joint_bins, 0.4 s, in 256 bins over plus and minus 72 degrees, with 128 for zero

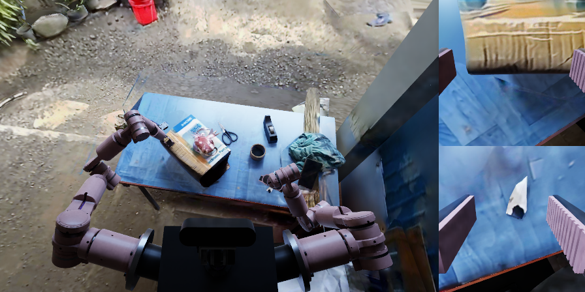R joints -71 97 72 -124 -15 127 53, 341 -253 92, 32 -16 -93, -49 -87 -2, 54. L joints -138 -77 124 -101 -38 104 -15, 525 248 217, 30 -19 -94, -71 -70 -9, 80. Camera -117 -1 1269, 50 0 -87, 0 -100 0

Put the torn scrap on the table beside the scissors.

126 132 131 130 121 128 129 142 128 128 128 128 128 128 128 254
